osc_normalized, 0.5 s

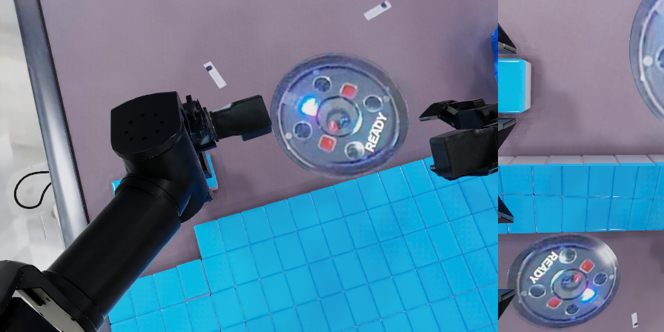R 407 -275 100, 37 34 -86, 92 0 39, 65. L 470 65 21, 0 -12 -99, -100 -4 0, 65. Camera 158 64 925, 32 -8 -94, -25 -97 0

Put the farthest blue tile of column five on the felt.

[0.000, 0.000, 0.000, 0.000, 0.000, 0.000, -0.23, -0.062, 0.005, 0.121, 0.078, -0.386, 0.025, -0.24]
